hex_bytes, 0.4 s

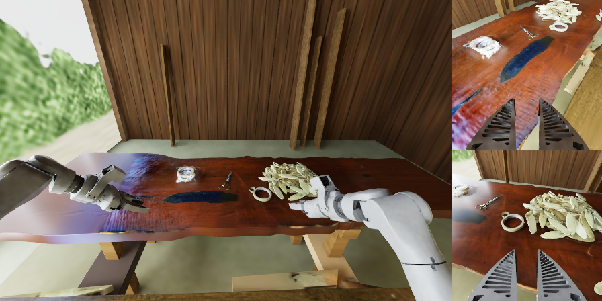R 293 542 561, -20 67 72, 96 0 27, 40. L -331 532 541, 48 77 42, 67 0 -75, 46. Base. Camera 638, 0 46 89, 100 0 0

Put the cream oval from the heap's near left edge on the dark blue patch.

800800800800800800AA48008008008008008009D38FB8367FC
